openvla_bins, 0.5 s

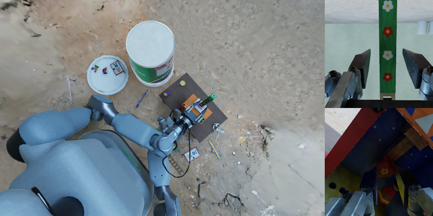R 198 12 999, 81 -51 27, 50 38 -78, 24. L 205 -19 834, 70 -63 34, -69 -72 10, 43. Camera 1205, 0 -14 -99

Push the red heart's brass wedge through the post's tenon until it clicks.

128 128 128 128 128 128 0 132 124 132 127 128 128 104
